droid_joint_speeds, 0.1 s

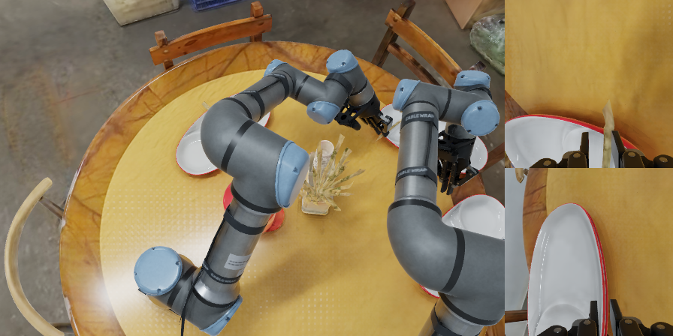R joints -76 -126 -70 -111 79 -140, 574 -292 142, -53 -33 -78, 23 83 -51, 14. L joints -92 -130 -86 -49 53 -169, 692 -71 60, 3 -60 -80, 27 78 -57, 24. Camera -25 -24 1316, 31 18 -93, 50 -87 0

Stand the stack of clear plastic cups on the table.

[0.00, 0.00, 0.00, 0.00, 0.00, 0.00, 0.84, 0.01, 0.24, 0.14, -0.47, 0.04, -0.02, 0.73]
